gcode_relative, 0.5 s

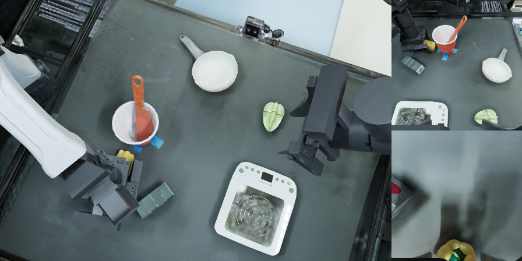R 120 -197 19, -1 -1 -100, 17 -99 1, 72. L -8 124 239, -1 -73 -68, -100 3 -1, 74. Camera 153 -2 766, -22 -7 -97, -31 95 0

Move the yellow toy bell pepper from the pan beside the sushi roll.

T1 G91 G1 X0.4 Y0.3 Z50.3 A-0.1 B0.1 C0.0 S70.2
